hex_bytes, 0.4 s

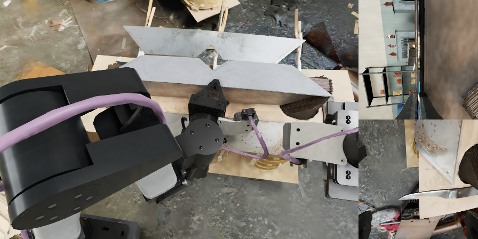R 224 430 116, 3 98 21, 14 -21 97, 89. L 39 460 271, 28 13 95, -2 99 -13, 3. Camera 542, -7 92 39, 100 8 0

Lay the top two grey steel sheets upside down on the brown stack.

8008008008008008000007FF7E08018257DD7F97BA
